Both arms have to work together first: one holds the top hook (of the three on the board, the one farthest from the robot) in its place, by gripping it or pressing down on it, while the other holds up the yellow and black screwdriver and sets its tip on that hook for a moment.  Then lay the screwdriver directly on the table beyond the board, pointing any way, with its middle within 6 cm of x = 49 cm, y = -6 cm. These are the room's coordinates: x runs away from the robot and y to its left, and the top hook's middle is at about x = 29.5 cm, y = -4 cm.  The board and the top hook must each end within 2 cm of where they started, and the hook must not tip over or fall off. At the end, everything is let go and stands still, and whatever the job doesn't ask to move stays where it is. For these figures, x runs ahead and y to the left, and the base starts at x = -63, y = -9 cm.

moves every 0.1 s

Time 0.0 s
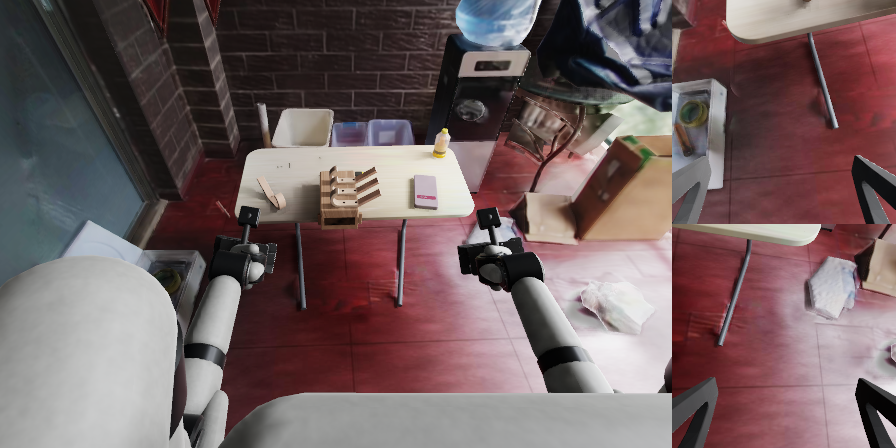C546 R590660380517567573597477499089e575605264 L445660383488567573598522497089e454604265

R491497499499495501460 L503495496500505499460 B500500498
R481495497499490501460 L505489492500510498460
R472490497499485502465 L508484486500515497471
R469492494498482503485 L509485482499517497492
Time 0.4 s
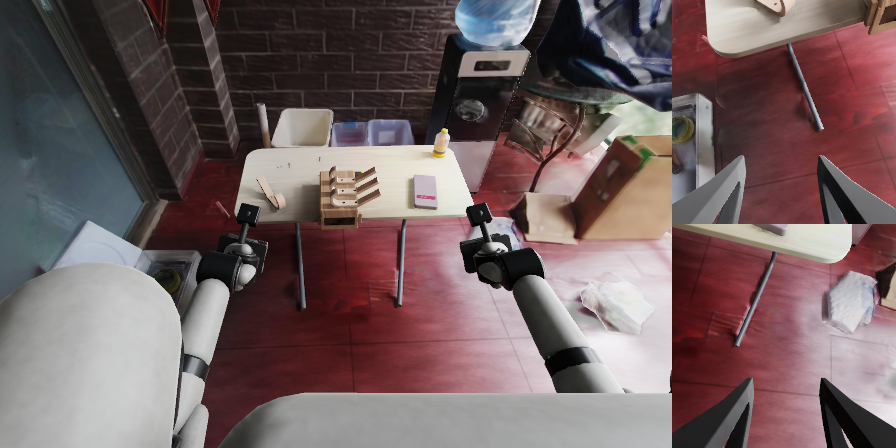C546 R581656381503567574597479515041e579604263 L449654380502566575597518483045e448604260

R468493492497481503500 L510484480499519496500
R469491492497481502500 L510484480499519496500
R468490493497481502500 L507482481500519497500
R467489495497481502500 L507480482501519497500
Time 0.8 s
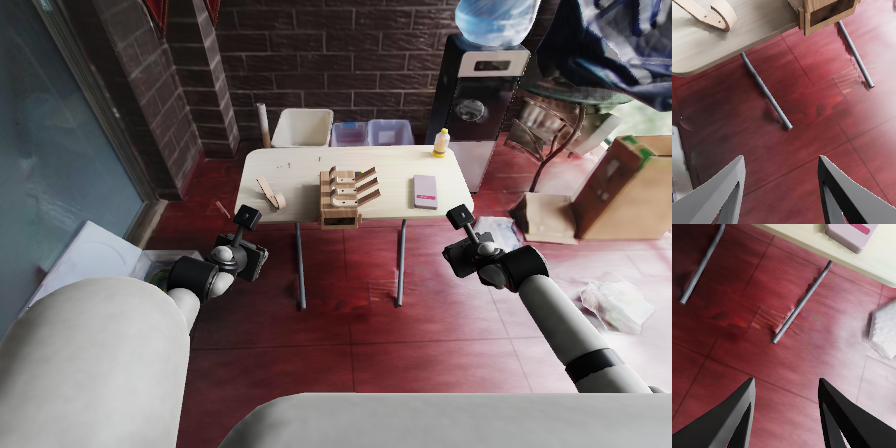C546 R567654377481571568589484542040e586601261 L455648372526565571590511457045e437600253

R468485497498481502500 L509480482501519496500
R467484498499481502500 L509481482500518496500
R467485498499481503500 L510481482500519497500
R466485498499481503500 L510479482501519497500
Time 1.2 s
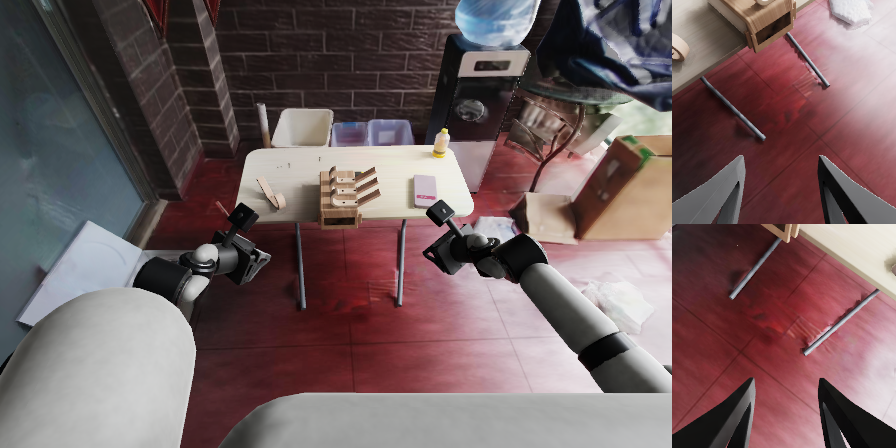C546 R553650375461572558575489565040e591596265 L460640365548562562576506436045e429595248

R467484498499481503500 L510479482501519497500
R467485498499480502500 L510481481500519496500
R468487498499481502500 L511481481500519496500
R469486498500481502500 L510480482500519497500
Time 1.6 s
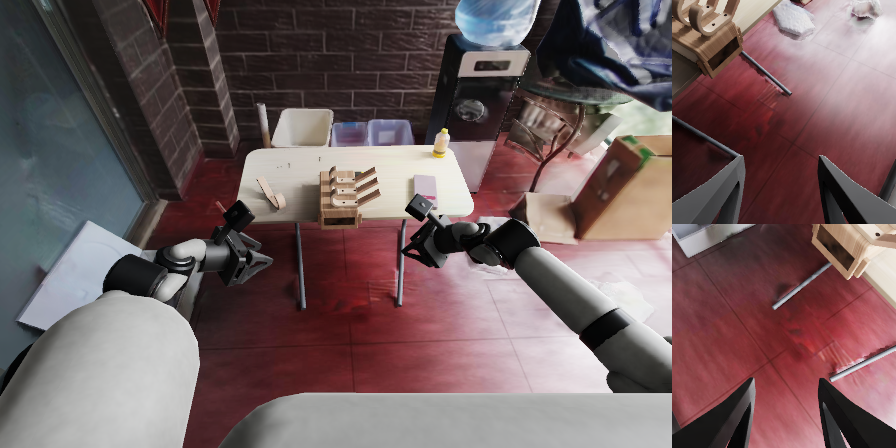C546 R539645373443571542555494583040e593591271 L464633357566558548557502418045e423589246

R468485498500481502500 L512479482500519497500
R467485499499481502500 L511479482501519496500
R466485499499481502500 L511478482501519496500
R464483500500481503500 L509480482500519496500
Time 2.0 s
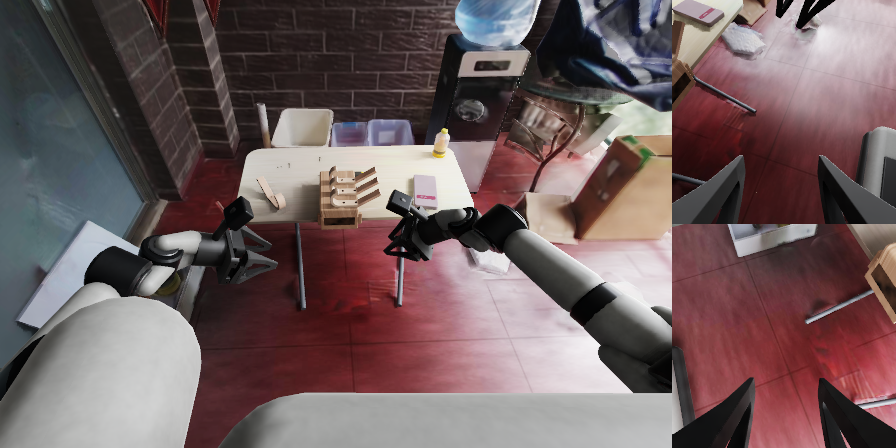C546 R526641371432570523531498595040e592587277 L470625349580552528533500406045e420585246

R476487501501488502500 L503487491500511498500
R480489501500490501500 L502489494501509499500
R479492499499489501500 L504488491501511499500
R477490499500489502500 L504487491500511498500
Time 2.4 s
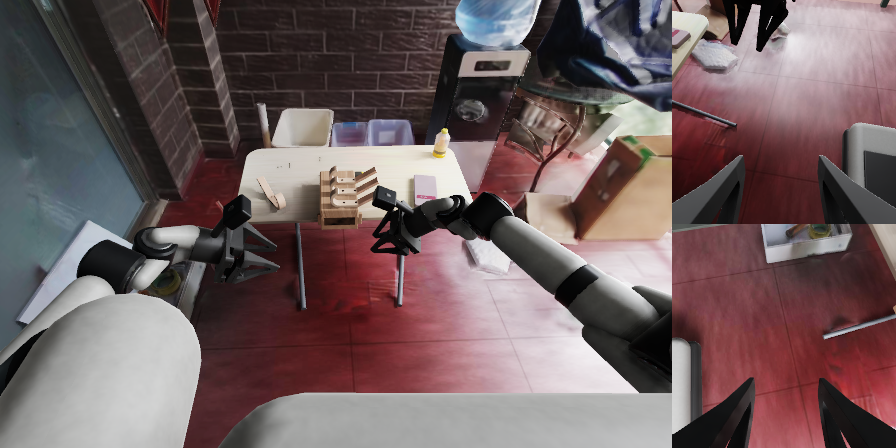C546 R519639370428569511515500599040e589584283 L473621345585550516519500402045e418583247

R483490502501493502500 L501491495500507499500
R488494501501494501500 L502494496500505499500
R488496500500494501500 L502494495500506499500
R487494499500494501500 L502493495500506499500
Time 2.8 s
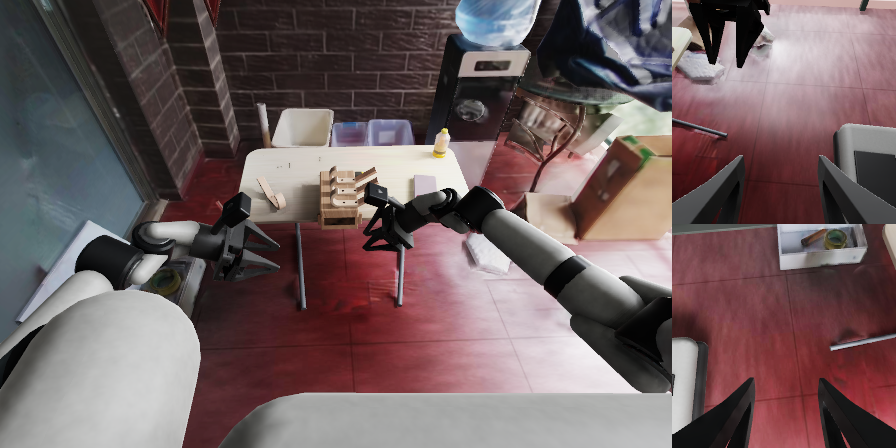C546 R514637370427568504507501600040e586583286 L474618343587548510511500401045e418583248

R488493500501495501500 L501494496500505500500
R489494501501495501500 L501495497500504500500
R493497501500497501500 L500496498
R492496500500497501500 L500496498500503500500
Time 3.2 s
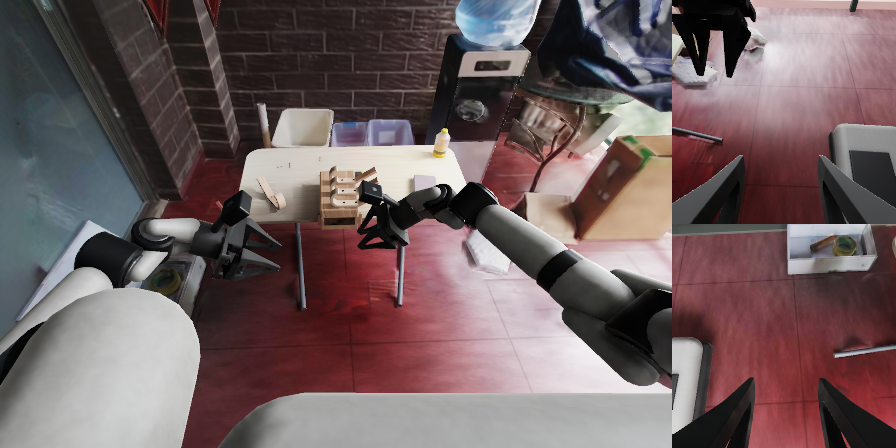C546 R512636369426567500502501600040e584583287 L475617342588547506507500400045e418582249

R491495500501496501500 L500495497500504500500
R491495500501496500500 L500495497500504500500
R494496501 L499497499
R496497501
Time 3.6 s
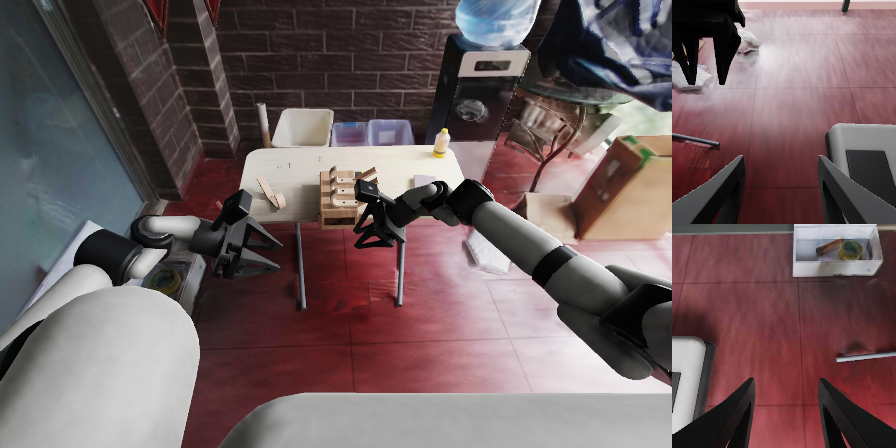C546 R510635369426567498498501600040e583582289 L475616341588546503504500400045e417582249

R498498501
R498499501
R498499501
R498498501
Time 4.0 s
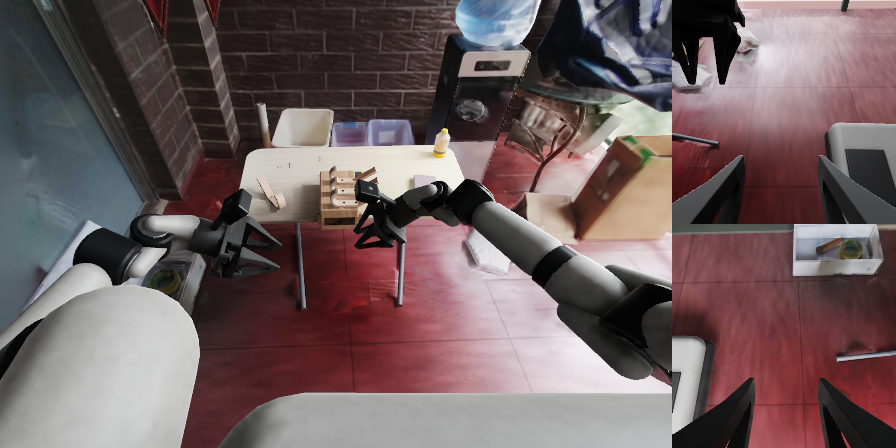C546 R510635369426567498498501600040e583582289 L475616341588547503503500400045e417581250

R497497501
R497497501
R497497501
R497497501
R497497501
R498498501
hold
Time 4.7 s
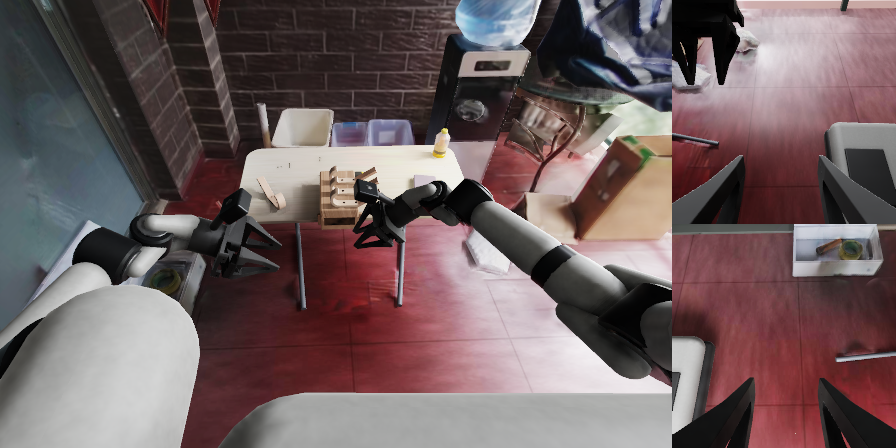C546 R510635369426567498498501600040e583582289 L475616341588547503503500400045e417581250

B505499500
B510499500
B515498500
B518497500
B519497500
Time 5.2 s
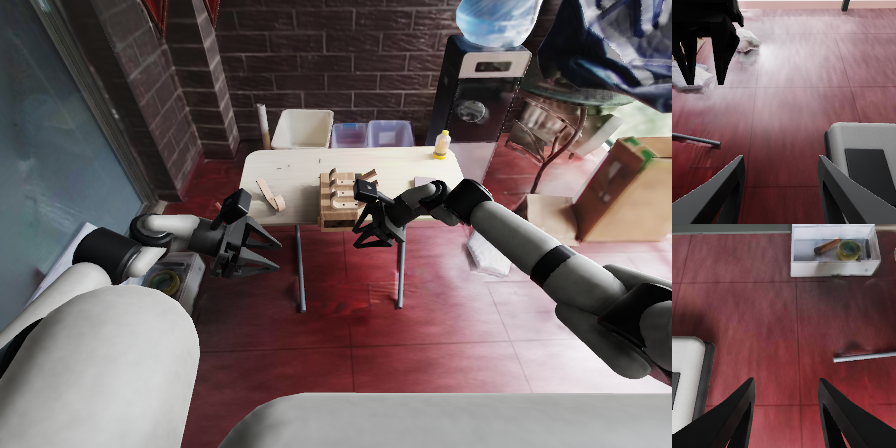C546 R509635369426567498498501600040e583582289 L475616341588547503503500400045e417581250

B519496500
B519496500
B519496500
B519496500
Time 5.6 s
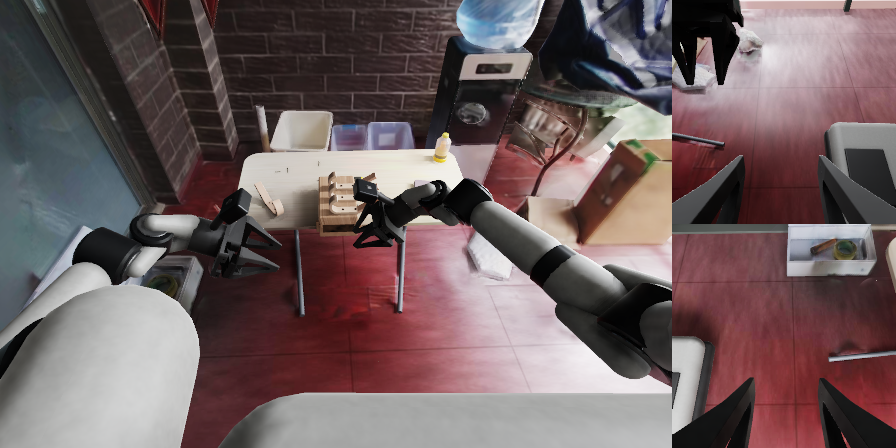C546 R509635369426567498498501600040e583582289 L475616341588547503503500400045e417581250

B519497500
B519497500
B519497500
B519496500
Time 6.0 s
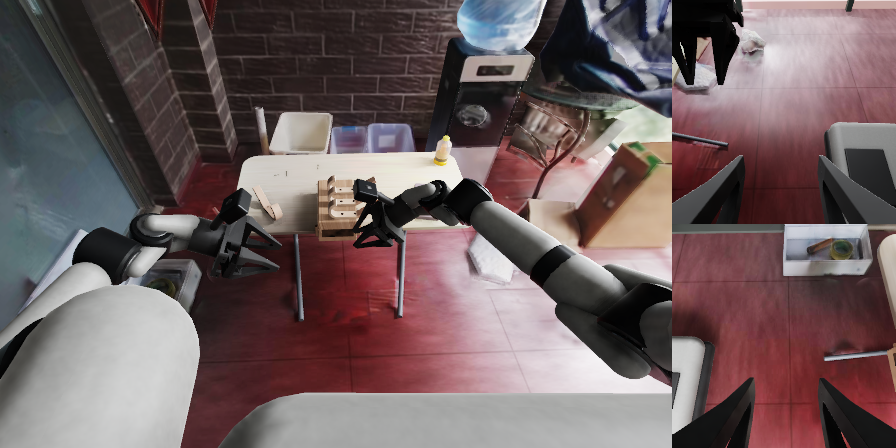C546 R509635369426567498498501600040e583582289 L475616341588547503503500400045e417581250

B518496500
B518496500
B519496500
B519496500
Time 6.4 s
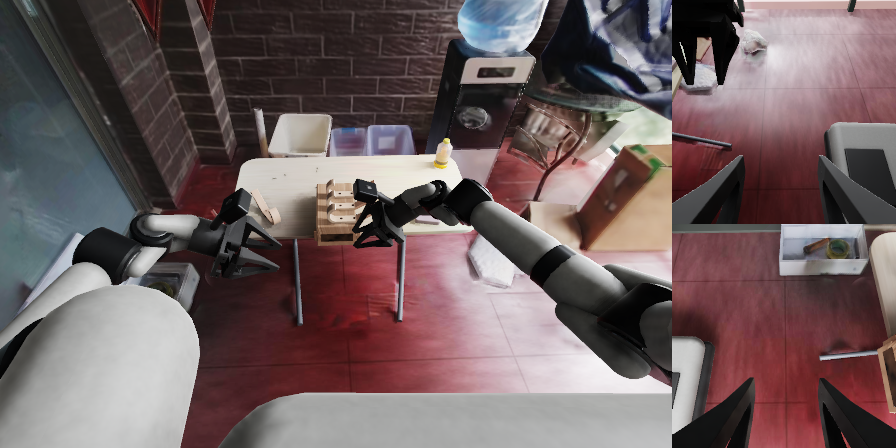C546 R509635369426567498498501600040e583582289 L475616341588547503503500400045e417581250

B519496500
B519496500
B519497500
B519497500
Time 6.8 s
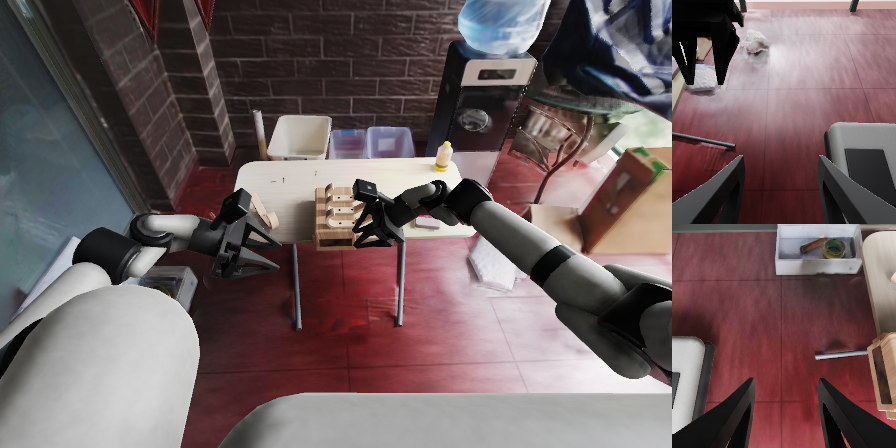C546 R509635369426567498498501600040e583582289 L475616341588547503503500400045e417581250

B519497500
B519496500
B519496500
B519496500
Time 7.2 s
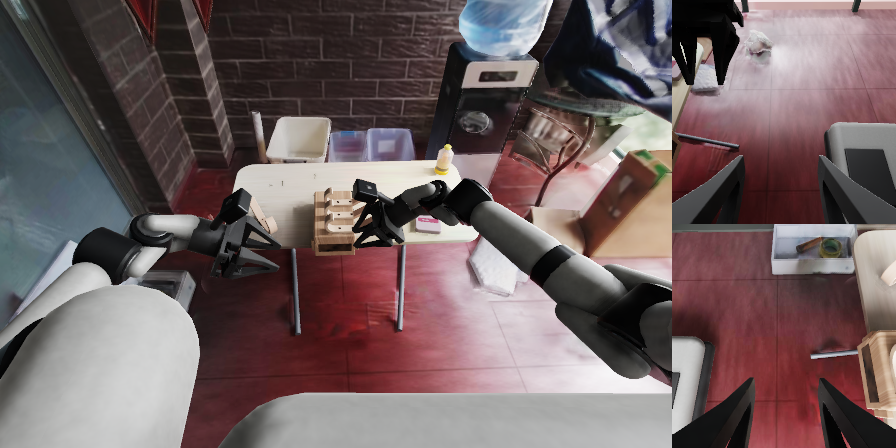C546 R509635369426567498498501600040e583582289 L475616341588547503503500400045e417581250

B519496500
B519496499
B519496500
B519497500
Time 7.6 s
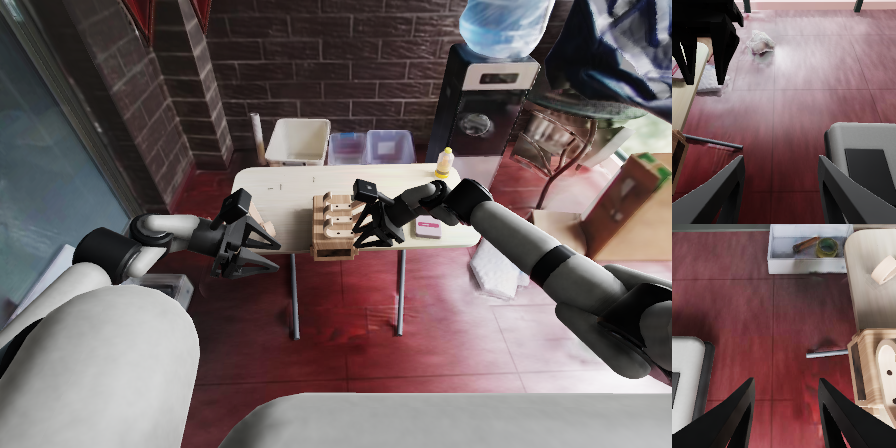C546 R509635369426567498498501600040e583582289 L475616341588547503503500400045e417581250

B519497500
B519497500
B519496500
B519496500
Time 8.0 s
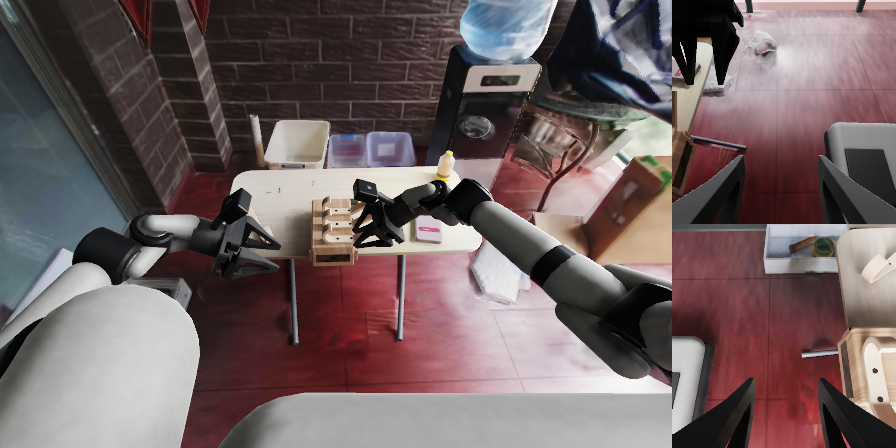C546 R509635369426567498498501600040e583582289 L475616341588547503503500400045e417581250

B519496500
B519496500
B519496500
B519496500
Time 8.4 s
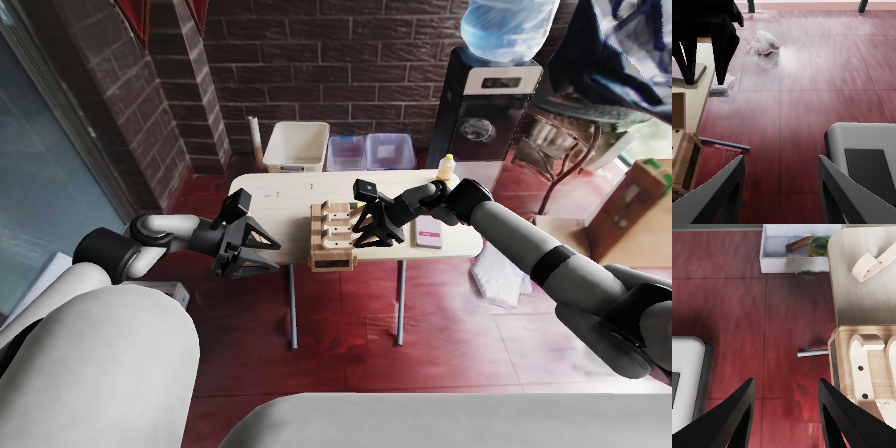C546 R509635369426567498498501600040e583582289 L475616341588547503503500400045e417581250

B519497500
B519497500
B519497500
B519496500
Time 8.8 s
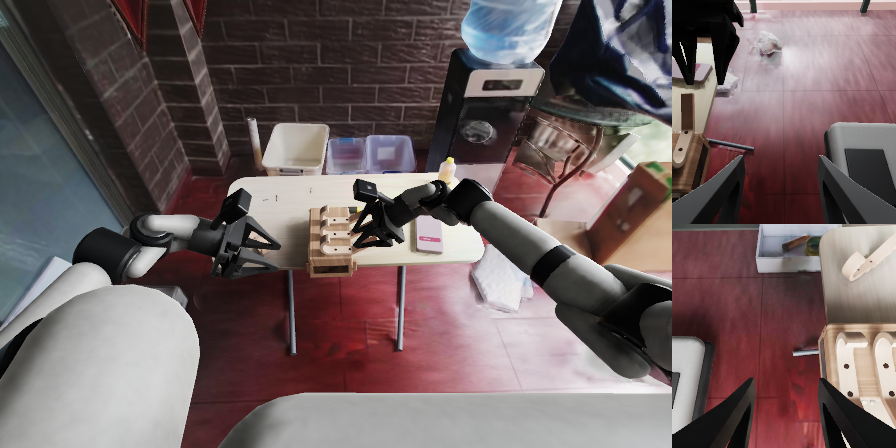C546 R509635369426567498498501600040e583582289 L475616341588547503503500400045e417581250

B518496500
B518496500
B518496500
B519497500
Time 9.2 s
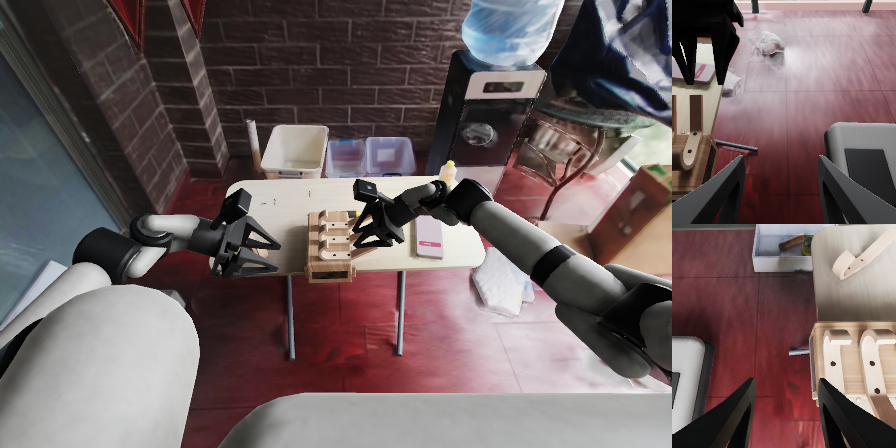C546 R509635369426567498498501600040e583582289 L475616341588547503503500400045e417581250

B519497500
B519497500
B519496500
B519496500
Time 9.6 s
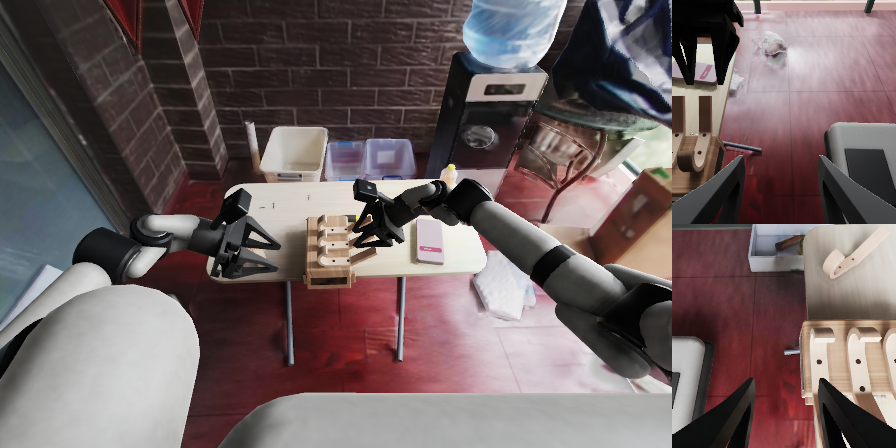C546 R509635369426567498498501600040e583582289 L475616341588547503503500400045e417581250

B519496500
B519496500
B519496500
B519496500
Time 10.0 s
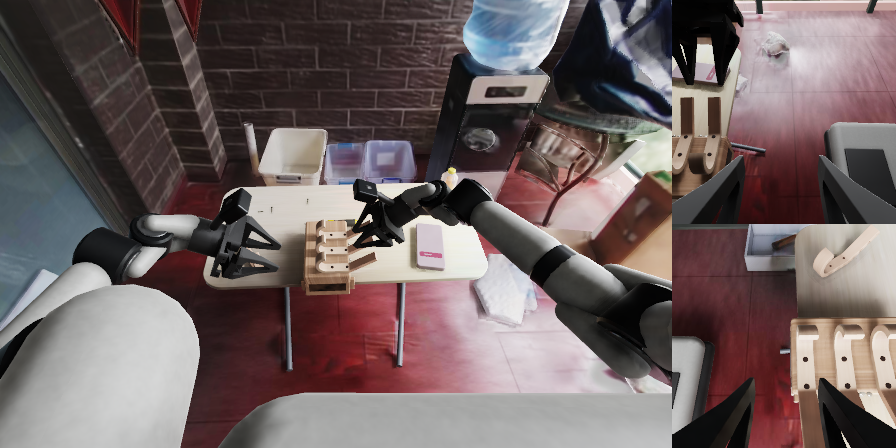C546 R509635369426567498498501600040e583582289 L475616341588547503503500400045e417581250

B519497500
B519497500
B519497500
B519496500
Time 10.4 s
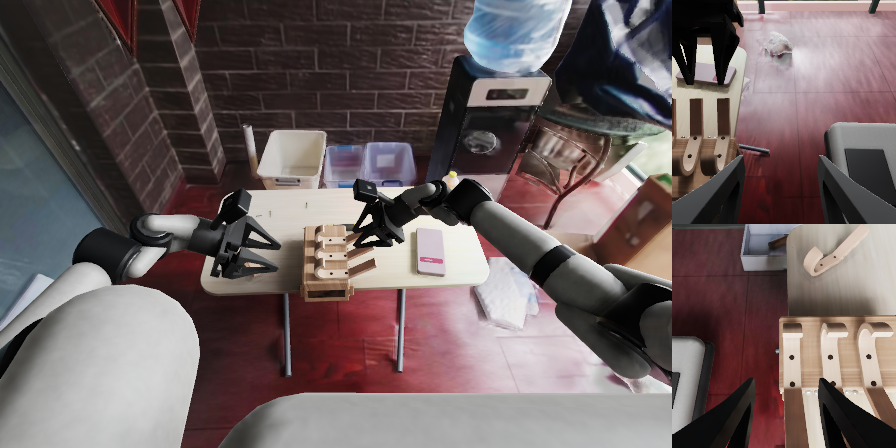C546 R509635369426567498498501600040e583582289 L475616341588547503503500400045e417581250

B519496500
B519496500
B519496500
B519496500
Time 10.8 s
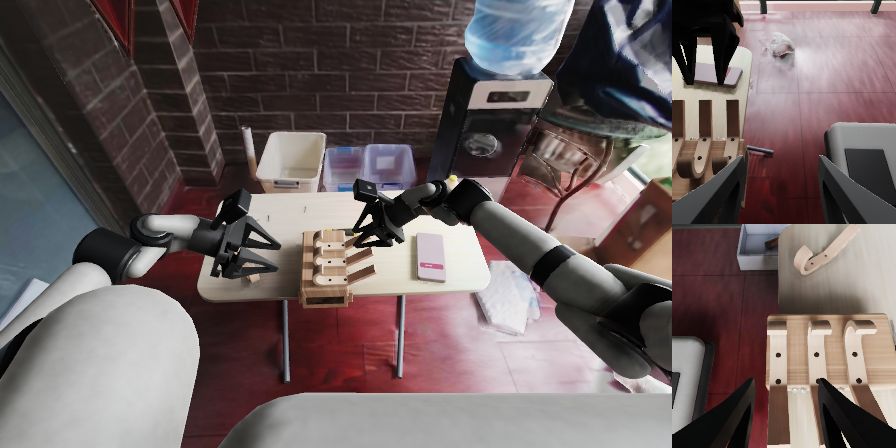C546 R509635369426567498498501600040e583582289 L475616341588547503503500400045e417581250

B519496500
B519497500
B519497500
B519497500
